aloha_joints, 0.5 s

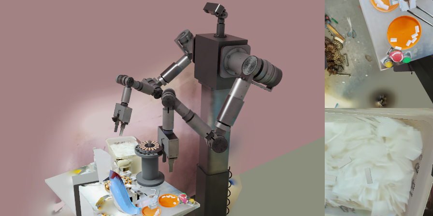R joints 141 -87 -116 -73 25 98 20, 552 -149 193, 29 16 -94, 14 -98 -12, 80. L joints -116 -88 106 -109 -13 134 -21, 457 408 253, 0 -2 -100, -2 -100 2, 80. Camera 941 1680 1015, -32 -88 -34, -94 34 0
[-2.031, -1.542, 1.845, -1.911, -0.221, 2.330, -0.360, 1.00, 2.457, -1.517, -2.021, -1.269, 0.434, 1.713, 0.349, 1.00]

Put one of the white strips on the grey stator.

[-2.025, -1.544, 1.847, -1.918, -0.219, 2.331, -0.362, 1.00, 2.578, -1.681, -2.030, -0.874, 0.345, 1.792, 0.144, 1.00]
